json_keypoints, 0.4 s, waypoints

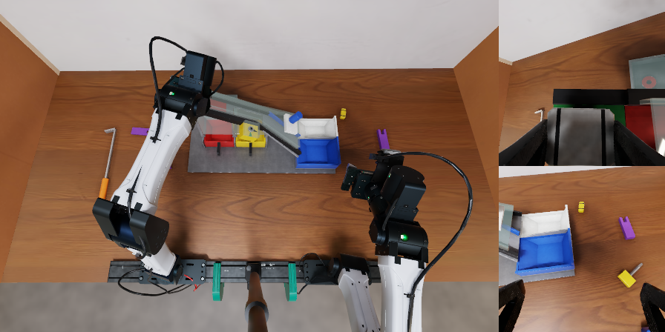R 259 -295 236, 75 -13 -65, -18 -98 0, 96. L 475 196 281, 64 37 -68, -2 -87 -50, 51. Camera 49 9 891, 32 1 -95, 0 -100 -1
{"right": {"points": [169.0, -278.7, 314.7, 268.8, -237.9, 236.5, 248.3, -351.7, 236.3]}, "left": {"points": [398.4, 151.5, 361.7, 473.9, 165.2, 262.8, 475.3, 227.2, 298.3]}}

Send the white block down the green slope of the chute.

{"right": {"points": [168.8, -278.8, 313.4, 268.8, -237.9, 235.4, 248.5, -351.7, 235.4]}, "left": {"points": [401.4, 157.5, 351.5, 476.8, 188.4, 262.1, 477.1, 215.4, 277.0]}}
